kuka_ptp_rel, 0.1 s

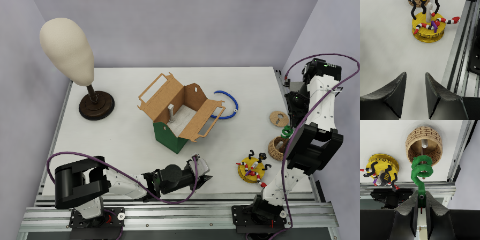R joints -22 108 111 -92 1 -22, 291 -438 204, 3 -3 -100, 0 -100 3, 10. L joints -75 94 32 50 -7 -1, 136 -113 109, 37 -90 -21, -93 -38 -1, 30. Camera -154 3 952, 53 -1 -85, -1 -100 1

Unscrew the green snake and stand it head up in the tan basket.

R: PTP_REL {A1 -0.32, A2 -0.07, A3 -1.01, A4 0.66, A5 0.04, A6 0.26}
R: GRIP(0.0)
L: GRIP(30.2)
